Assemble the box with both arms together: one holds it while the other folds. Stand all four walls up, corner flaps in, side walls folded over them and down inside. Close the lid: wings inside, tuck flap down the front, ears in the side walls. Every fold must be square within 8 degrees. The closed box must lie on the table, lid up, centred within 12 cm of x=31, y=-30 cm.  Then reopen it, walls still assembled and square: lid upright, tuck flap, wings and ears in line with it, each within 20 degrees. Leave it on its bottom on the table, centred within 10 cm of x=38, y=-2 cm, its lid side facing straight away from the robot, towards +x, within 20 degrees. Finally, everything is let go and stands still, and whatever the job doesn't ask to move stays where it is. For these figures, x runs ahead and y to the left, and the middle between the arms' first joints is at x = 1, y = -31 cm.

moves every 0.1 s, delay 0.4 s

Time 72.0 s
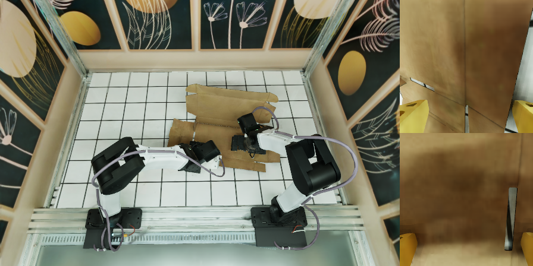C561 R551742363504595532600500490088 L496738352505585552487552416070

R500511495496498501500 L508497506491502500490
R500511495496498501500 L507501503486502502490
R500511495496498500500 L506501502487502501495
R500511495496498500500 L505501500482502502489
R500511495496498501500 L503502497477502503489
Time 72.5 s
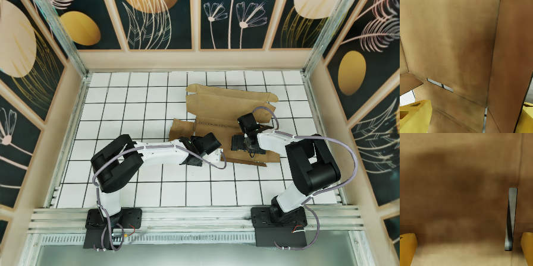C561 R551742364504595532600500490088 L497735357505586550488551414057

R500511495496498501500 L504503496472502503482
R500511495496498500500 L501504492469502503488
R500511495495498500500 L499504486475503503494
R500511494495498500500 L498503485483502502500
R501511493495498500500 L499501485489502501500
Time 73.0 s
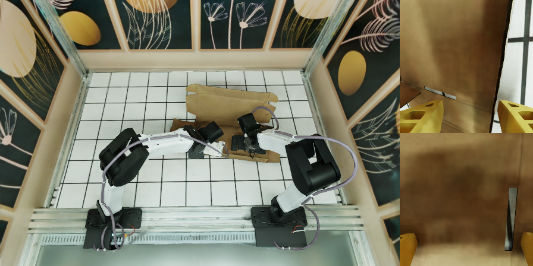C561 R551742364504595532600500490088 L499735362504593536489536407038

R501511492495498500500 L500500488492502501500
R501511492495498500500 L502500490493502500500
R501511492495498500500 L503499492494501500500
R501511492495498500500 L502499493495501500500
R501511492495498500500 L501499495497501500500
